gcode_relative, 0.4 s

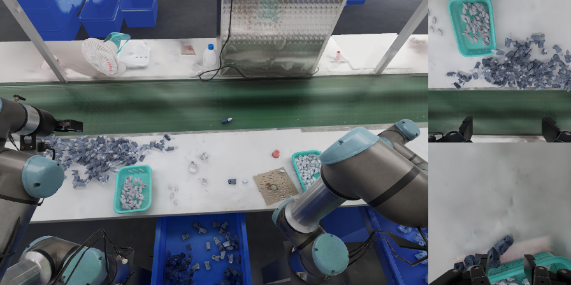R 373 -629 95, 6 24 -97, -97 26 0, 49. L 381 440 428, 48 -1 -88, 2 100 -1, 87. Camera -93 -2 1047, 54 -4 -84, -5 -100 1

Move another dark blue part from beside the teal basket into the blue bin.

T1 G91 G1 X1.2 Y4.6 Z-20.4 A0.0 B0.0 C0.0 S48.6
T2 G91 G1 X0.0 Y0.0 Z0.0 A0.0 B0.0 C0.0 S87.6
